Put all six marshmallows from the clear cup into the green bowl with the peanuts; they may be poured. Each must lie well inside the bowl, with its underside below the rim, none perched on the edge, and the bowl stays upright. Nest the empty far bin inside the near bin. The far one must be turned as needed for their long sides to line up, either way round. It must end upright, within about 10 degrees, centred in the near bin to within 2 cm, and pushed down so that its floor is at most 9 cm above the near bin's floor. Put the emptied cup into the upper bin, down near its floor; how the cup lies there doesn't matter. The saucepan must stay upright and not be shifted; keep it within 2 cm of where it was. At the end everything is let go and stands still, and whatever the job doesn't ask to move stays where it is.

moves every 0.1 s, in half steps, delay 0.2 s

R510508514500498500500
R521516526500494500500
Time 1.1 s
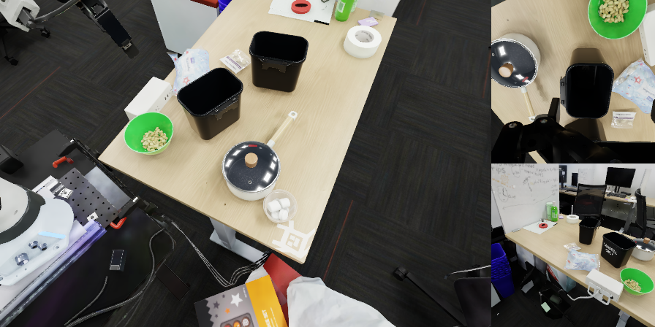C562 R442588359517598513435501576088e344513270

R534526545498490500493
R541528553498490500493
R541528554500490500495
R526516533500494500500
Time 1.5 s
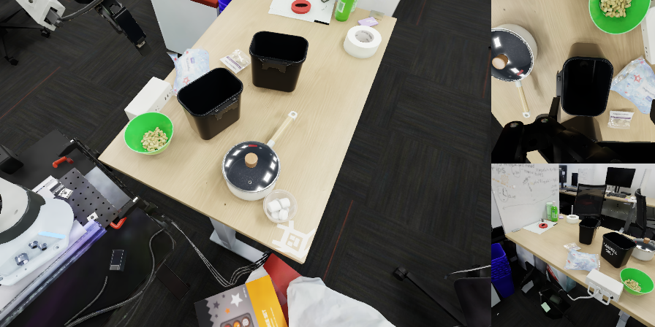C562 R446592365516598513431502573083e349511274

R525516531500494500495
R529518542500490498495
R543532555500488500495
R531524539500492502500
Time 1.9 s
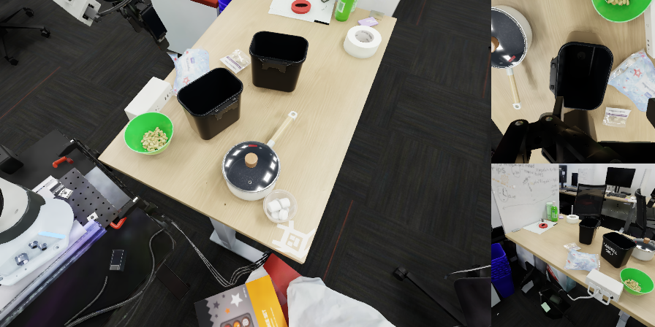C562 R452596373516598513427503568078e358508283

R528514534500494500495
R529516542500490498495
R541532554498490500500
R533526539498494502500
